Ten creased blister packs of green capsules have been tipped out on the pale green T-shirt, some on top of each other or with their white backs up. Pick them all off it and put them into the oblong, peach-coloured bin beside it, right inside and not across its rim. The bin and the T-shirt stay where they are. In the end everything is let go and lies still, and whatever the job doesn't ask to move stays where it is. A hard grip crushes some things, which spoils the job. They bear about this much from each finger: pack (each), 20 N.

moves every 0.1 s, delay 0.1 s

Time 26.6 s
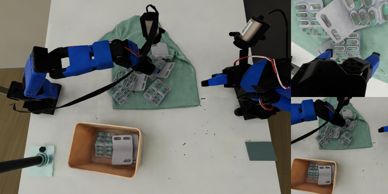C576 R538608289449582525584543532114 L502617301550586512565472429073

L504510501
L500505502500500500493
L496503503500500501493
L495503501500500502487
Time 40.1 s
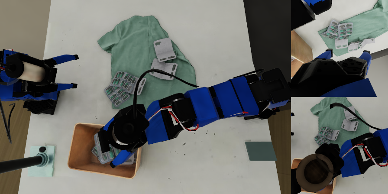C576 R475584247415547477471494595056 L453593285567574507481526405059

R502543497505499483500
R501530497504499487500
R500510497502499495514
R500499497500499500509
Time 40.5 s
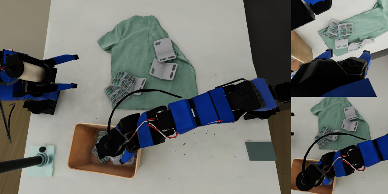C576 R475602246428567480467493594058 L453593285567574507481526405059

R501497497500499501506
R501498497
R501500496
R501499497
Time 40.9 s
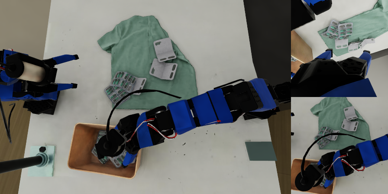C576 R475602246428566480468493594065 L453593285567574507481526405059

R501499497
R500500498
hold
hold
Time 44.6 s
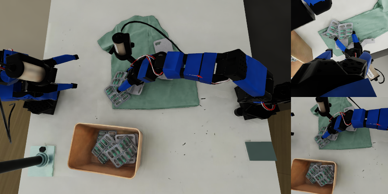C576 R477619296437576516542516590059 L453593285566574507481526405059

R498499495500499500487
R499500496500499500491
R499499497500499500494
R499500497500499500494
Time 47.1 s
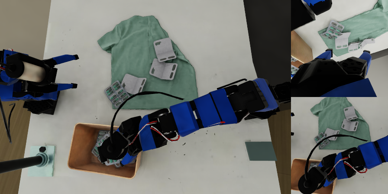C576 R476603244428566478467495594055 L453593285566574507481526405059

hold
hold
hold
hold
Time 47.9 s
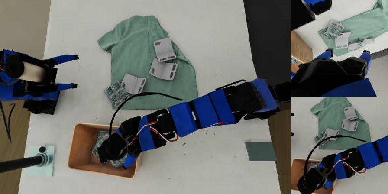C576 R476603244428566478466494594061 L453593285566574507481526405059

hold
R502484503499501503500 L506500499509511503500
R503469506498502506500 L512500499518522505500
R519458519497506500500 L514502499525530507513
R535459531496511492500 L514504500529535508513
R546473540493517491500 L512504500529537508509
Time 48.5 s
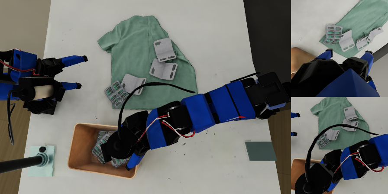C576 R482590248426564479469495595061 L456595284560579506447546429066

R552489542491519493500 L511504500528538508500
R557504543490523492500 L511504500528539508500
R557507544489526493500 L511502501527539507500
R557514543488530493500 L512500501525539506500
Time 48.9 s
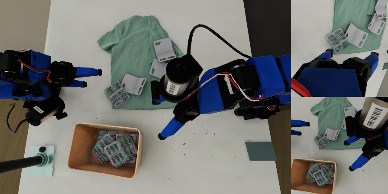C576 R504584265427568491498510599061 L459600284550587506414550494071

R557515543489533495500 L513498501524540505500
R553517541490535497500 L513499501524542505500
R550517538491538498500 L513499501523542505500
R539515528494532498500 L513499501521542505500
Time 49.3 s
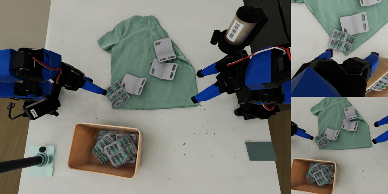C576 R527589282432572515544524587061 L461602284542591506427530561071

R527510520497525500500 L513499501520543505500
R514505511498514499500 L514500501519544504500
R505502504499505499500 L515500500518544504500
R502501501 L515501499517545504500
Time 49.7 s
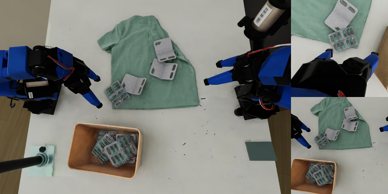C576 R536592289439573529566527570061 L464605284532594505489499599071

L515502499516546504500
L515503499515547503500
L516504498514547503500
L517506498512541502500
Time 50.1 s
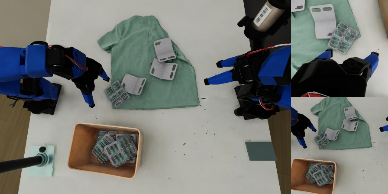C576 R536592289439574530566526570061 L467609284524597503555483582071

L518508498509535501500
L514503498505519498500
L510497498501506496500
L508495498500502496500
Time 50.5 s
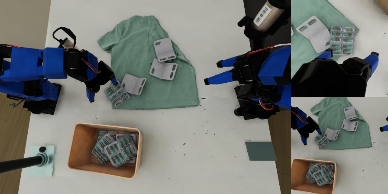C576 R536593289440574530567526570061 L469612284521598503577482561071

L508495497500502496500
L508495498500502496500
L508495498500502496500
L505497499
L503499499
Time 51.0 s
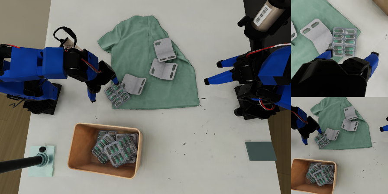C576 R536593289440574530567526570061 L471611284523597503577480560071

L502499499
hold
hold
hold
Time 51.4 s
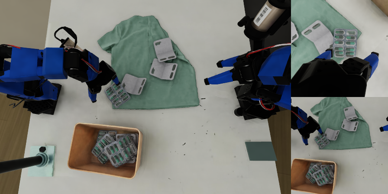C576 R536593289440574530567526570061 L471610284524597503577479560071

hold
L503508500
L505517501
L504521500
L501521500
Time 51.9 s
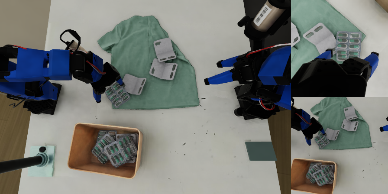C576 R536593289440574530567526569061 L475614284528596503576476560071

L499518500
L497514500
L494509498499500503493
L491506496499500503493
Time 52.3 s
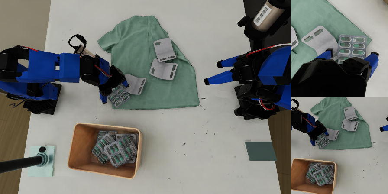C576 R536593289440574530567526569061 L476618284529596503576475560070

L491505497499500503487
L491505499499499504487
L493504500500499503487
L492504499500499503490
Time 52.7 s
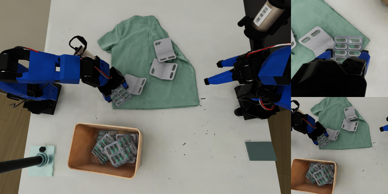C576 R536593289440574530567526569061 L476619283528596503577475559052

L492504499500499503494
L492505500500500503500
L495503500
L496503500
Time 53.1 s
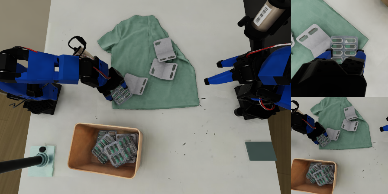C576 R536593289440574530567526569061 L475619283528596503577476559049

L497502500
L498502500
hold
hold
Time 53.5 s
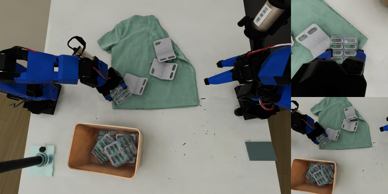C576 R536593289440574530567526569061 L474619283528596503577476559049

hold
L499485500500500500494
L498471500500500500494
L497451492500504498494
L500436485500508495504
L502435468500517487500
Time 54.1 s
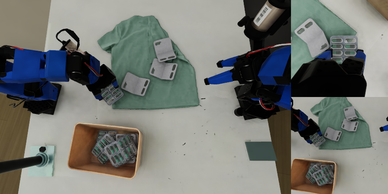C576 R536593289440574530567526569061 L470606280521598501581482555049

L499441455499524483500
L496453443497530482500
L495464437496533484500
L493487436497532491500
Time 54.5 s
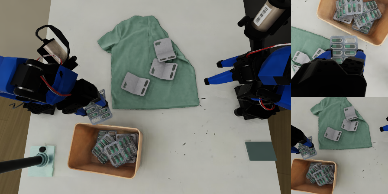C576 R536593289440574530567526569061 L468590262535593489591469526049

L493506437498530497500
L496531460503518505500
L500544483506507509500
L500541497505502507500
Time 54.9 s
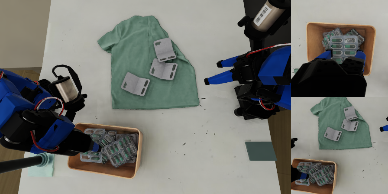C576 R536593289440574530567526569061 L466598242528594480596471495049

L499534499502501503500
L502515500500500500514
L503503501500499500508
L504499500500499499505
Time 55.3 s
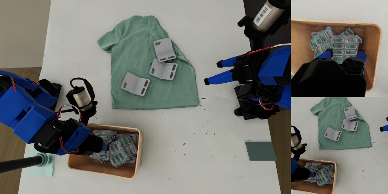C576 R536593289440574530567526569061 L466607243524595482596474494058

L503499500
L503498500
L503498500
L502498499
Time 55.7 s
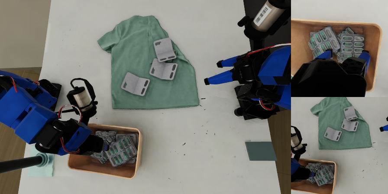C576 R536593289440574530567526569061 L466607243524596483597475494057

L503497499
L502498499
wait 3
L501487502
L502475503500498500500
L511460516496485497521
L517453529492473494521
L522468543491460496515
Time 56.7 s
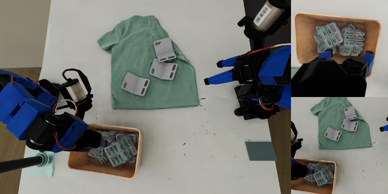C576 R536593289440574530567526569061 L467598247524596485597476505069

L524486549492454499500
L523503552492451503500
L523510549492452503500
L523521550492453502500
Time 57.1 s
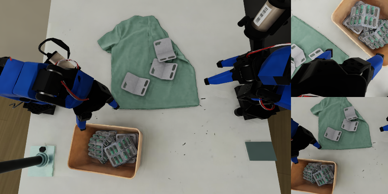C576 R536593289440574530567526569061 L476594266530595494574481565078

L526525550491453498500
L522529545493460498500
L519533539494468499500
L514528527496480500500
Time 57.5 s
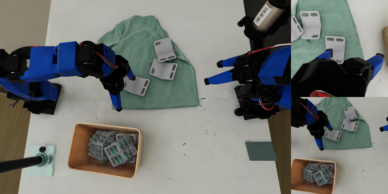C576 R536593289440574530567526569061 L487607286532595504519489598078

L510522517498489500500
L509507508500495497500
L505500504500497498500
L504496502500498497500
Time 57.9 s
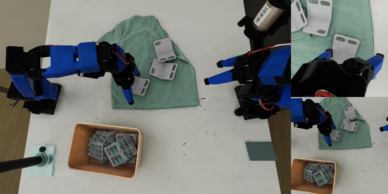C576 R536593289440574530567527569061 L488613290529595505511491599078

L503497502
L502497502
L503497502
L502498502
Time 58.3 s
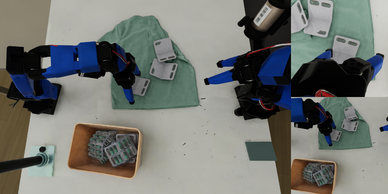C576 R536593289440574530567526569061 L489613290530595505510491599078

L502497501
L501498501
hold
hold
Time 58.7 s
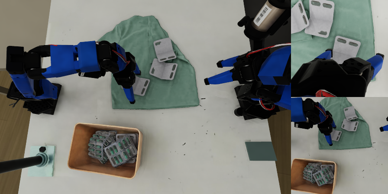C576 R536593289440574530567527569061 L489613290530595506509491599078

hold
L503508500
L506516501
L506520501
L506520501
L505515501
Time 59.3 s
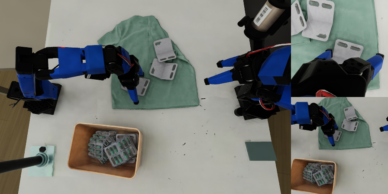C576 R536593289440574530567527569061 L492619291532595506509491599078

L503511500
L501505496500501500493
L500502492499502501493
L500500493500502501487
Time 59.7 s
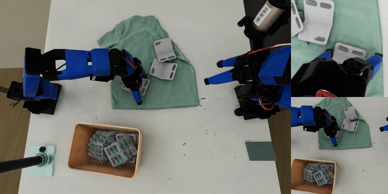C576 R536593289440574530567527569061 L493622291532594506508491599072

L499501495500501501487
L499501495500502501487
L499501495500502501487
L499501495500502501490
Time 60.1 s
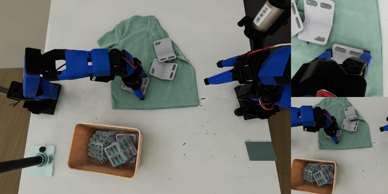C576 R536593289440574530567527569061 L493622291532594506508491599058

L499501495500502501491
L499501497500501501493
L498501498500500501493
hold
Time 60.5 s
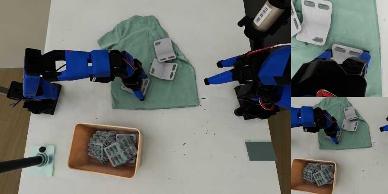C576 R536593289440574530567527569061 L493622290532594505509491599058

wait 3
L497488498499499500504
L495476495499498500500
L484466481491483503500
L474464469485468507500
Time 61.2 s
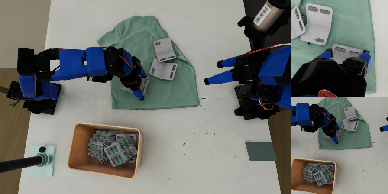C576 R536593289440574530567527569061 L492613287533594504496497600058

L470467464483462508500
L471472467484458508500
L471475467484458503500
L472477467483459498500
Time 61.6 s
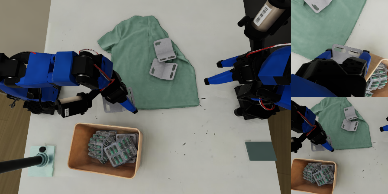C576 R536593289440574530567527569061 L483600274527596498446516583058

L468479464481462498500
L466480462479465500500
L464494459483477506500
L462507456489488512500
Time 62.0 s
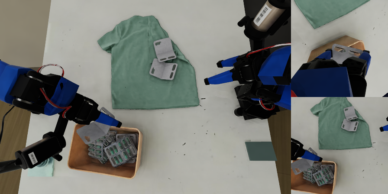C576 R536593289440574530567527569061 L471591258534593487413536534058

L474530475504496521500
L487547494515501526500
L495545503515501522500
L498531503509500514500
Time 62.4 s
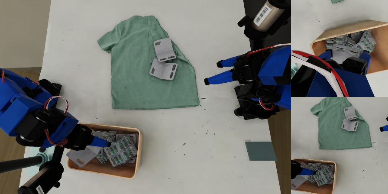C576 R536593289440574530567527569061 L461605249504600497405505529058

L500514501504500506517
L501504501501500502518
L503498499499500499513
L503498499
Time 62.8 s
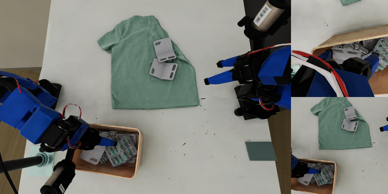C576 R536593289440574530567527569061 L460609250496600502405496530074

L503498499
L502498499
L502498499
L502499500
